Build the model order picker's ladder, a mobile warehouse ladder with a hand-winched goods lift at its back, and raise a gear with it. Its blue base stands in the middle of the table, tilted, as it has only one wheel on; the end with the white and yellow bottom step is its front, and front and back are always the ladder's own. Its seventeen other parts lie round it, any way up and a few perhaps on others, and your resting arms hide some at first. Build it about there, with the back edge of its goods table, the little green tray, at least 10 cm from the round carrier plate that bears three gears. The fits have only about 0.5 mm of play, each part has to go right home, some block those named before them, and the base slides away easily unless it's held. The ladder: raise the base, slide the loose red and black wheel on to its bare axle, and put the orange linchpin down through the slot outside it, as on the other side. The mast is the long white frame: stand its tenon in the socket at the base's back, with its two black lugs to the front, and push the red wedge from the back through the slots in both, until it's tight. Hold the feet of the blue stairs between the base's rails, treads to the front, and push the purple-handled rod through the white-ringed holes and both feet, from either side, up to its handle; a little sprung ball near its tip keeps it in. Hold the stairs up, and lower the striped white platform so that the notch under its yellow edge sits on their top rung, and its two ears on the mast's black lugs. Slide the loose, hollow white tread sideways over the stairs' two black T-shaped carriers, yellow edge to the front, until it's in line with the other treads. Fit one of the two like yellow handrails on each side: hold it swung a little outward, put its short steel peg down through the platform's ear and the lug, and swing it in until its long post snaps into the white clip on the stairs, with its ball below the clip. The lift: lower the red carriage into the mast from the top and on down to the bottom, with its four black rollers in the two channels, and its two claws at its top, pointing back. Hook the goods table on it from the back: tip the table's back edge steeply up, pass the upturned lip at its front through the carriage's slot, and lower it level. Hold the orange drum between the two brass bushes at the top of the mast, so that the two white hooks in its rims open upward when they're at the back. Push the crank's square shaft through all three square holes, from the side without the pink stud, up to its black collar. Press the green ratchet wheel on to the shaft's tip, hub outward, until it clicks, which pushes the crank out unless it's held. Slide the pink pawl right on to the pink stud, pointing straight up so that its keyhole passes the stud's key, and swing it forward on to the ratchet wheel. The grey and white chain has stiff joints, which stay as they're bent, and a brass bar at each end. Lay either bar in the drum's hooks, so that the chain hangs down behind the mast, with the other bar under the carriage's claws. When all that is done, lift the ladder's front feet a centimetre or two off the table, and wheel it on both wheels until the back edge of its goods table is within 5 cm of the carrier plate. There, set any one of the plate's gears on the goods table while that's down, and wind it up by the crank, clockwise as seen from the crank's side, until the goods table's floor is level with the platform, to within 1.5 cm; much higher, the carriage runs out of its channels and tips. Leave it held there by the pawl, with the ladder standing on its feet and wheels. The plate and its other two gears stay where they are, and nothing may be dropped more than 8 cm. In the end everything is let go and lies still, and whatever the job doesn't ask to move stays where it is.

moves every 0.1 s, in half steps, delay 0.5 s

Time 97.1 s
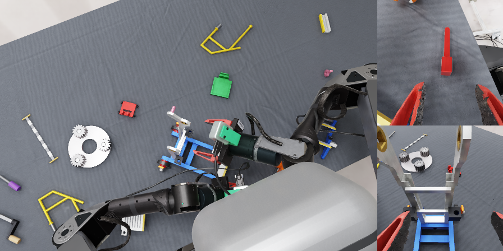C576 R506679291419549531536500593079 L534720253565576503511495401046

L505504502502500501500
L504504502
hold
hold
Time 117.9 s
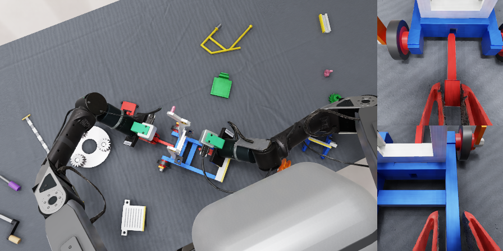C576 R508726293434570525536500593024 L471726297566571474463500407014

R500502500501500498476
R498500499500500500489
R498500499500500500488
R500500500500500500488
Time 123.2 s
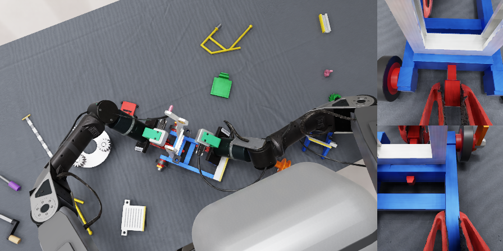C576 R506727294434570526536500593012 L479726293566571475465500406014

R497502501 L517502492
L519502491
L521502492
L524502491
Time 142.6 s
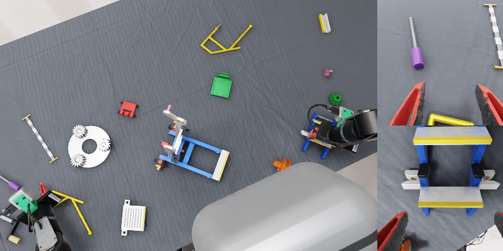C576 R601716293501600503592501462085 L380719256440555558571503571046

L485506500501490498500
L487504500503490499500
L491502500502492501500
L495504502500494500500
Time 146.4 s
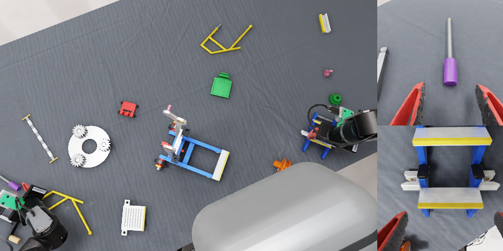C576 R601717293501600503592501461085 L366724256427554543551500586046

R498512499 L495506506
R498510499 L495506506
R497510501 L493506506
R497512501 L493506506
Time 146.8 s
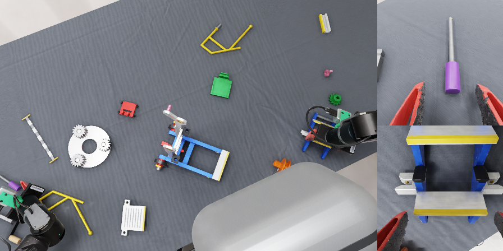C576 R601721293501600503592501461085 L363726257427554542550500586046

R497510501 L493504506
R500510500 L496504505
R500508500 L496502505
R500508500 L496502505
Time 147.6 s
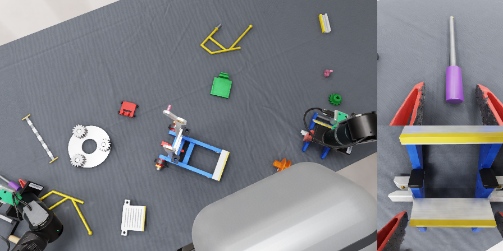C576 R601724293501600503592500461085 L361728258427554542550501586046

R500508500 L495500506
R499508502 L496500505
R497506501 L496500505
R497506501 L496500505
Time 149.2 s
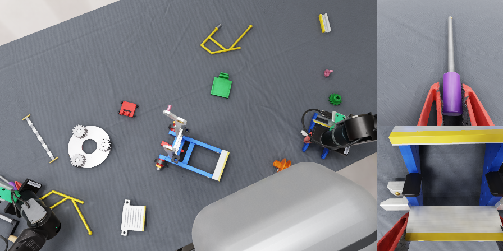C576 R601727293501600503592500461071 L359730260427554543551500586016

hold
R473488505503488503490
R411456512512460517490
R339408514526428534490
R303362508540406542490
R317346495549402538490
R360360484548414531490
R414402481535442520490
R465454490517476510490
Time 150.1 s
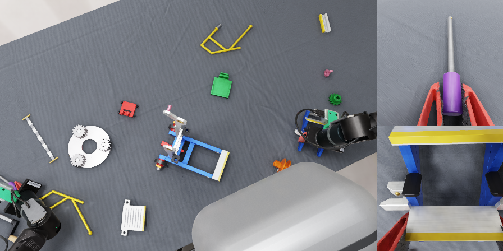C576 R587720295490599509598511486071 L359730260427554543551500586016

R492484498505494502490
R500492500
R499492502
R499492502
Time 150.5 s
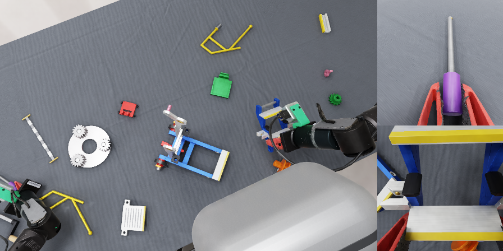C576 R558695293461590522585525546071 L359730260427554543551500586016

R500494500
R500494500
hold
hold
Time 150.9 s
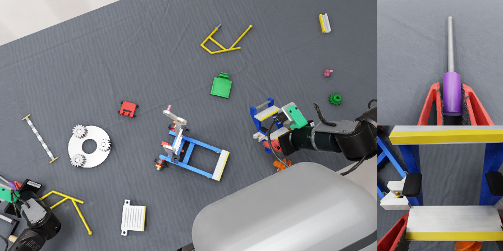C576 R558694293461589523584524548071 L359730260427554543551500586016

hold
R496502500501498503490
R481508502505492504490
R463520503507486508490
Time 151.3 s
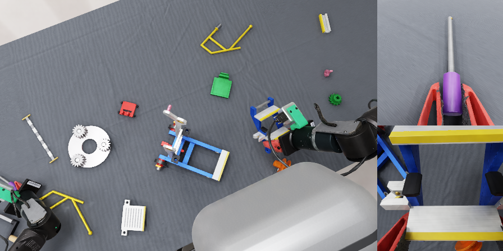C576 R557693293460589523584525549071 L359730260427554543551500586016

R446530502510482511490
R431538497513476515490
R423544491517472516490
R418548482518470517490
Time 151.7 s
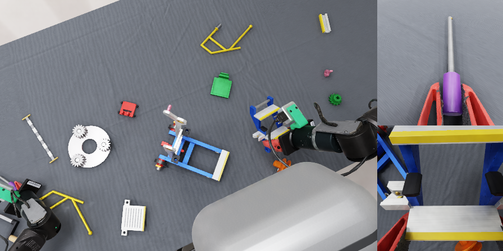C576 R556693294458587525582525552071 L359730260427554543551500586016

R416550472520470518490
R416550463524472520490
R422548455524474520490
R428544445525474518490
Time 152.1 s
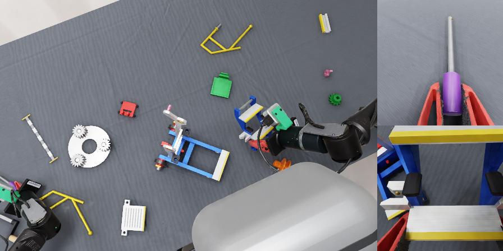C576 R544699296446579528570524568071 L359730260427554543551500586016

R437536445524478515490
R446528445522482514490
R455520449518486513490
R468516455512490508490
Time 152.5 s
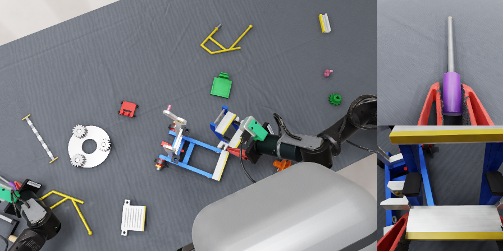C576 R528708292431566530552516584071 L359730260427554543551500586016

R479510468506494505490
R489502482
R493500490
R494500493
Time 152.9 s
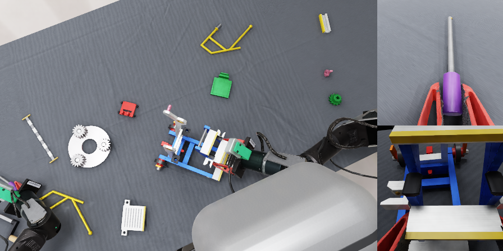C576 R518713283422554531539503592071 L359730260427554543551500586016

R494500493
R496498494
R494498493
R496500494
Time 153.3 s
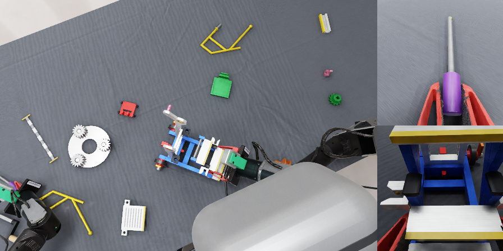C576 R516715280420551531537501593071 L359730260427554543551500586016

R498500495
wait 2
L504500500
L513494500499506497490
L529488500495512496490
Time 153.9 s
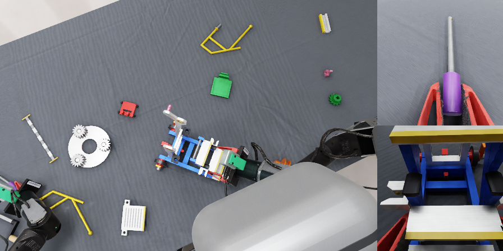C576 R516715280420551531536501593071 L359730260427554543551500586016

L547478499494518495490
L554466492494520495490
L566456491492526494490
L579448486492530494490
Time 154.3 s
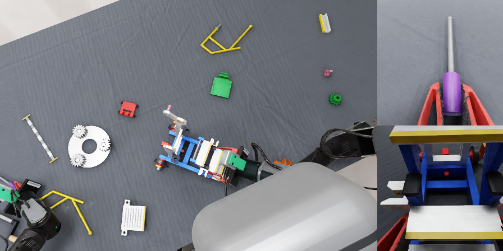C576 R516715280420551531536501593071 L360729261428554543552500586016

L591440480492534494490
L602432474492536494490
L611424469494538495490
L618418464495540496490
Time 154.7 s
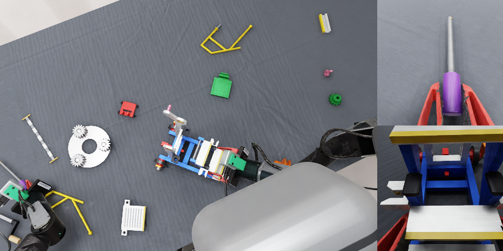C576 R516715279420551531536501593071 L373725261438560551565503576016

L622416459495542498490
L625412454496542498490
L625412452498540499490
L623414448500538500490
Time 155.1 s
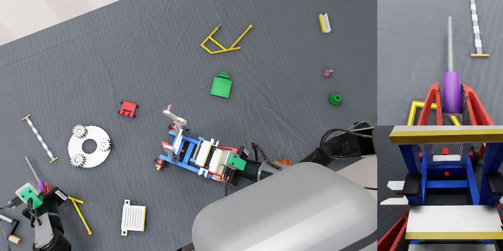C576 R516715279420551531536501593071 L395713258456565562583504555016

L616418450502536501490
L604426451502532501490
L592436454502526501490
L575446462502522501490
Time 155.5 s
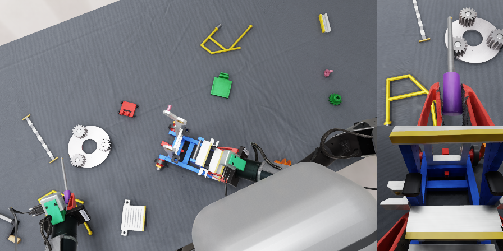C576 R516715279420551531536501593071 L421696250477568570596505527016

L555460470502516501490
L532474482502510501490
L512488492
L503496497
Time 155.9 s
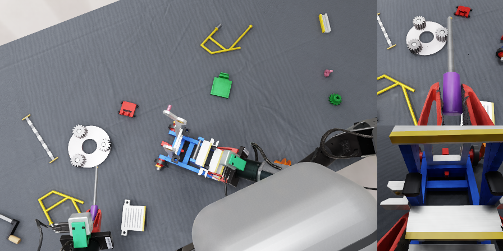C576 R516715279420551531536501593071 L443682241494567574600505503016

hold
hold
hold
L504504502
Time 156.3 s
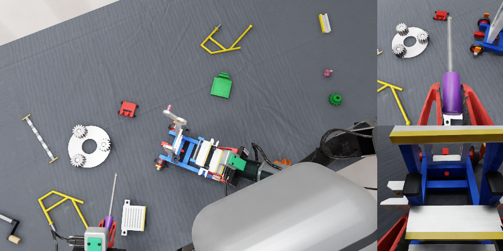C576 R516715279420551531536501593071 L451677238500566575600506495016

L506520511500504500490
L512542523503510499490
L523568531502516496490
L539592529500520496490
L563610527501522494490
L587624516502522490490
L613630503504524486490
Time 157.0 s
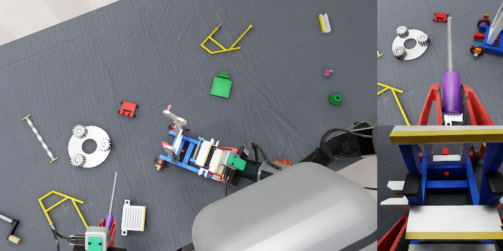C576 R516715279420551531536501593071 L451679240500564577599508493016

L634628487505522485490
L647618473505518485490
L654600461506516483490
L651580455504514482490
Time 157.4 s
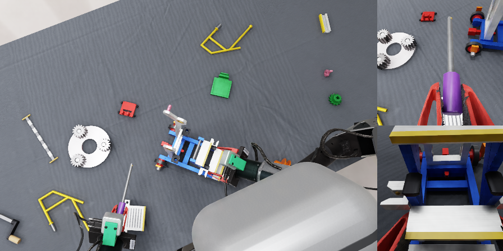C576 R516715279420551531536501593071 L458697247510561579598509480016

L633560455502510486490
L605540462503506488490
L572522473502502492490
L538510484
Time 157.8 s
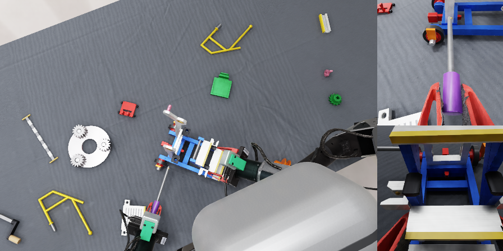C576 R516715279420551531536501593071 L481718245524554581595506468016

L515504491
L504502495
L503502497
L503502497
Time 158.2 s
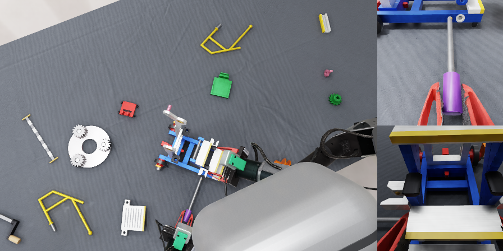C576 R516715279420551531536501593071 L500726238531550581593501464016

L503502497
hold
hold
hold
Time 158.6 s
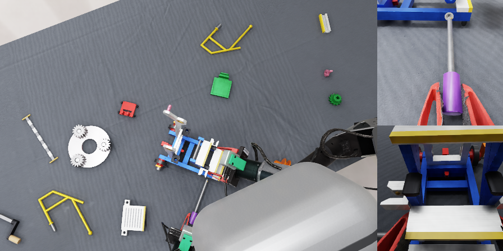C576 R516715279420551531536501593071 L501726238531550581593500464016

hold
R500500500505500498490
R499502502508500497490 L499500502
R496504498510500498490
R495504498511500496490
R497506497508500497490 L499500502
R495504498507500499490 L498500504
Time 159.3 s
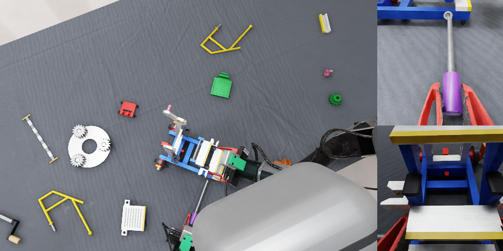C576 R516715280420551532536499593071 L502727237531550581593500464016

R496506498505500498490
R497508497
R498506495
R497506492499500502490
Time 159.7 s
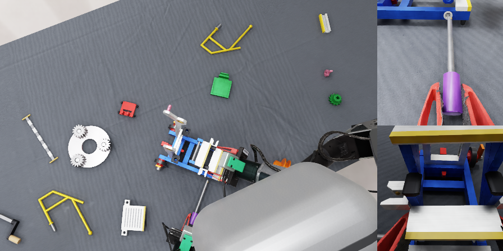C576 R516715280421550535536493593071 L502727237531550581593500464016

R498504495497500503490
R500506500493500501490 L499500502
R500506500493498501490
R500506500495498502490
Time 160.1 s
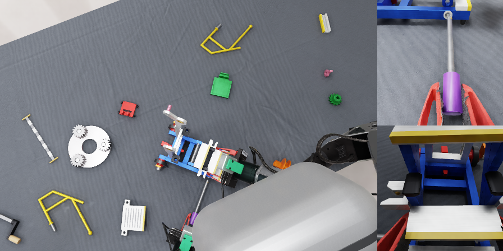C576 R515717279421550536536491593071 L502727237531550581593500464016

R500506500495498502490
R500506500
R500504500497500501490 L499500502
R500504500
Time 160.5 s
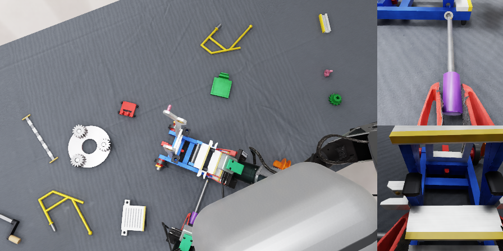C576 R515718279421550534537495593071 L501727238531550581593500464016

R500504500497500501490
R500506500
R500506500
R501504498
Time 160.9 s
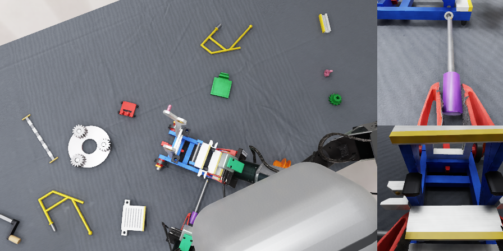C576 R515719279420550532536498593071 L501727238531550581593500464016

R503506499498500499490
R503506499
R502508501497500501490
R502508501
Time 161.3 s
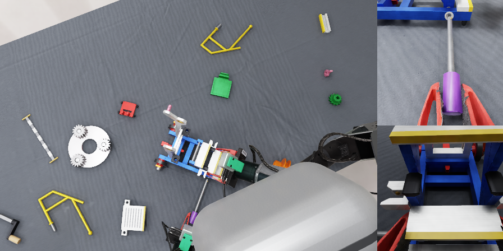C576 R515719279419550532536499593071 L501727238531550581593500464016

R503506499 L502500501
L500500500
L500500500
hold
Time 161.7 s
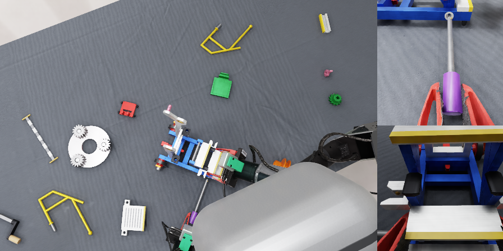C576 R515720279419550531536500593071 L501727238531550581593500464016

hold
L498502499
hold
hold
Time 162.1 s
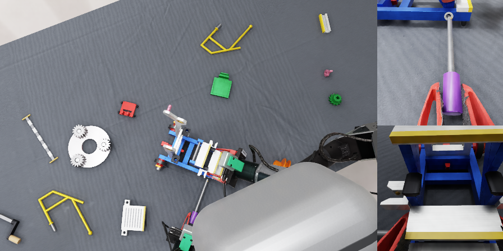C576 R516721279419550531536501593071 L501727238531550581593500464016

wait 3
L500502504503498499490
L503502508
L507500510
L507496510
R500502500 L506498511
L505498509
L505498509
L504498506
L503498508
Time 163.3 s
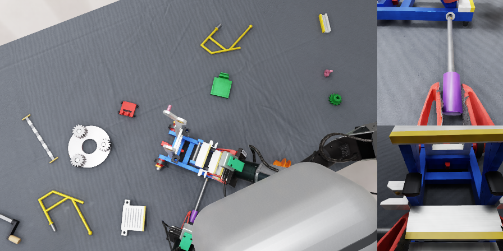C576 R516721279419550531536501593071 L502727239531550581594500465016

L503498508
L503498508
L503498508
L503498508
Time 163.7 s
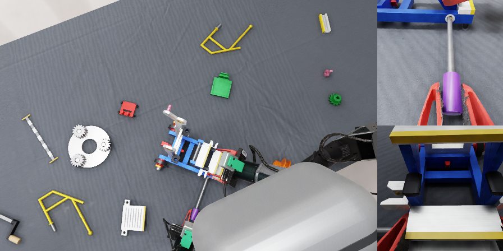C576 R516721279419550531537501593071 L502727241531550581594500465016

L503498508
L503498508
L503498508
L503498508
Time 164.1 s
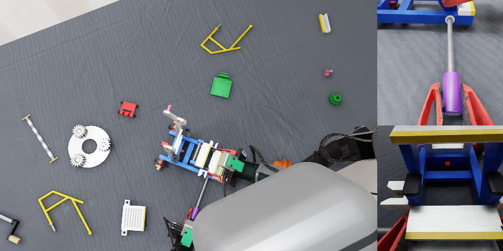C576 R516721279419550531537501593071 L503727241531550581594500465016

L503498508
L504498506
L502498505
L502498505
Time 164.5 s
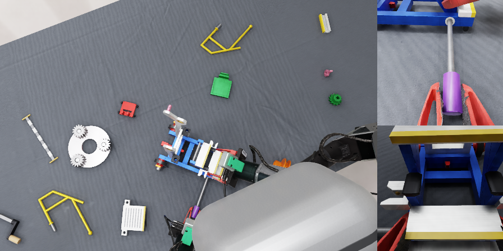C576 R516721279419550531537501593071 L503727242531550581594500465016

L503498503
L501498503
L501498503
L501498503
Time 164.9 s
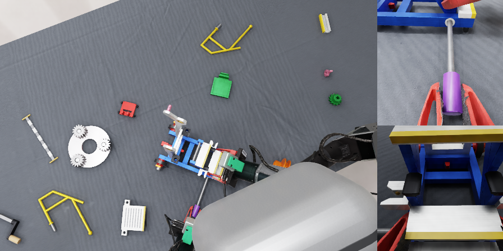C576 R516721279419550532537500593071 L503727243531550581594500465016

L501498503
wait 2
R501500498497500501490 L505498513
R499502497 L508498526500500500490
R500502496 L509498524
R498502495 L510498522
L509498524
L510498527
L507498519
L506498516
L508498517
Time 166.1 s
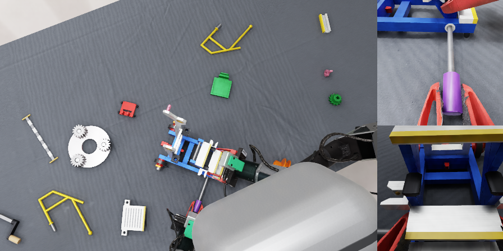C576 R516721280419549532537501593071 L505727247531550581594500465016

L509498519
L507498519
L507498514
L505500513501500503490
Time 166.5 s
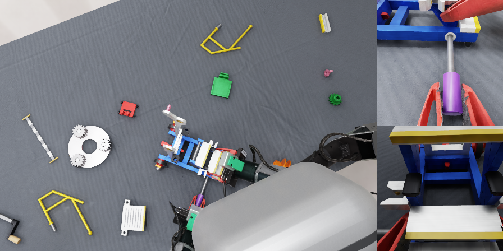C576 R515721280419549531537501593071 L506727251531550581594500465016

L506500511502500505490
L506498511502500505490
L505498509500500504490
L503500508500500504490
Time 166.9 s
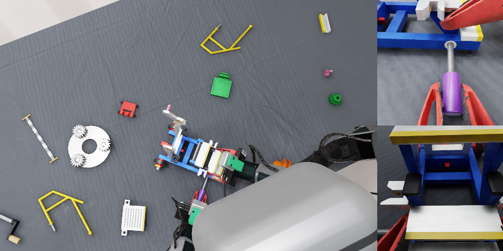C576 R515721279419549531537501593071 L508727255530550581594500465016

L503500503
L503500503502500505490
L504500506504500511490
L504500506504500511490
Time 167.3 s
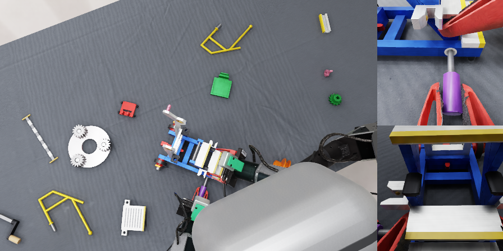C576 R515721279419549531537501593071 L508727258528550582594504465016

L505500502505500509490
L504500502503500508490
L504500502504500506490
L504500502502500505490
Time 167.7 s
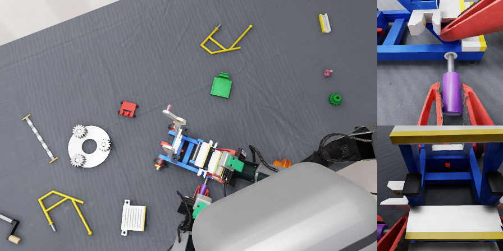C576 R515721279419549531537501593071 L509727259526550582593509465016

L504500502502498505490
L504500502502498505490
L504500502502500505490
L504500502502500505490
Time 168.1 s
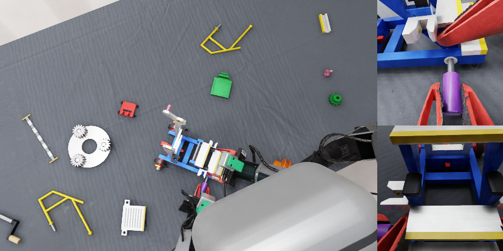C576 R515721279419549531537501593071 L509727260523550583592516465016

L504500502502500505490
L504500502502500505490
L504500502504500506490
L504500502504500506490
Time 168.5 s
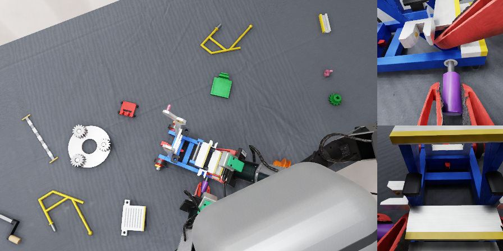C576 R515721279419549531537501593071 L510727261521549584591520465016

L503500499502498505490
hold
hold
hold
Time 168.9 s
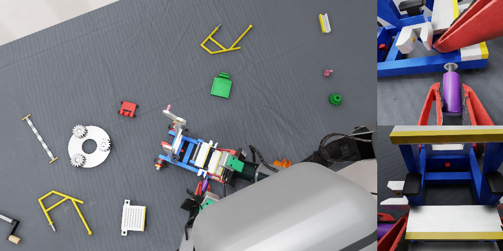C576 R515721279419549531537501593071 L510727262519549585590525465016

hold
hold
hold
L501500498
